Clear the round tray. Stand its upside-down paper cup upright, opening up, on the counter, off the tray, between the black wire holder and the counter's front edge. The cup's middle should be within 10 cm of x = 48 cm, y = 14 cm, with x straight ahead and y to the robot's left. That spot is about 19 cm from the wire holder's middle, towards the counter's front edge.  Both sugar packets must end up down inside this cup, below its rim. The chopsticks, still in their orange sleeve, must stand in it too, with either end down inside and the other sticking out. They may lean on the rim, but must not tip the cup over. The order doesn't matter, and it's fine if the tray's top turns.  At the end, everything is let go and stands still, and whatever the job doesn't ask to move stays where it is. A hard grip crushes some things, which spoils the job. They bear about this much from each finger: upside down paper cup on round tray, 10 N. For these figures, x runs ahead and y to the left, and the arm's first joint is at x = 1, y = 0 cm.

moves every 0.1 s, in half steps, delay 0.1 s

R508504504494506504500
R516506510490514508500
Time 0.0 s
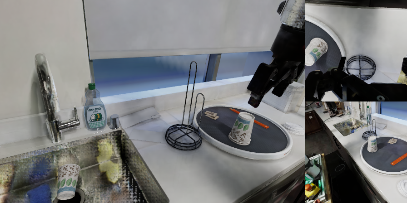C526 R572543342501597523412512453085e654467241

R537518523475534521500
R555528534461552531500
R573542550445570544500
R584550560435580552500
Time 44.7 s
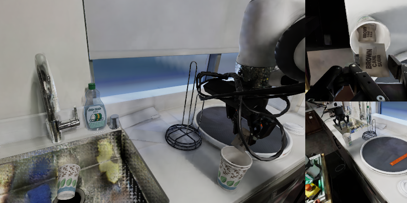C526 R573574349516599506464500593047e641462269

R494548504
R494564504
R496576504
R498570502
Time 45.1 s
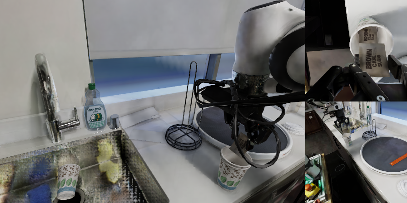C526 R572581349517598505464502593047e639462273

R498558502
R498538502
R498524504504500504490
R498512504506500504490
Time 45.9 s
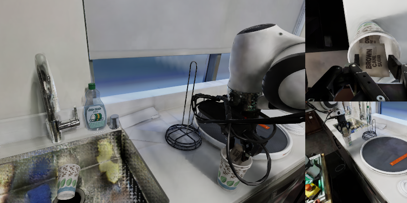C526 R572588349517598505464502593049e636462277

R502504500504502502508
R504494502502500502500
R506484504
R525466523500488506500
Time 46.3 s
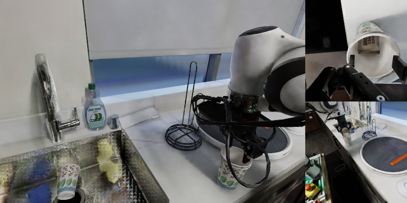C526 R572589349516599506464500593060e636462276

R543452543498478510500
R578448576496462516500
R603450599495452522500
R621464617497442526500
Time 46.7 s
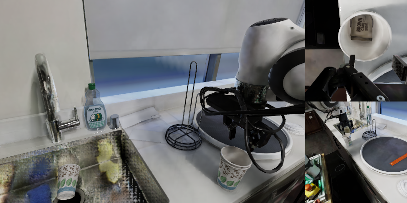C526 R580583360510599508452498587060e640462275

R626478627499438526500
R624492629503432524500
R618500631507428520500
R614510637512424516500
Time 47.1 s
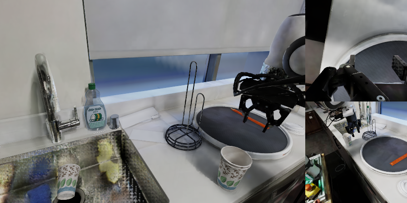C526 R599580378498599511430491571060e644462275

R610516647518422511500
R608522657522420503500
R607526659526422499500
R573522622518440497500
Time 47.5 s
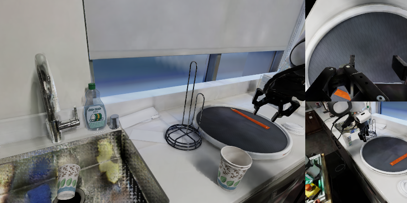C526 R618582397487598518410481539060e645463283

R572526624522440493500
R543518593516456494500
R555520606520448491500
R542516587516460494500
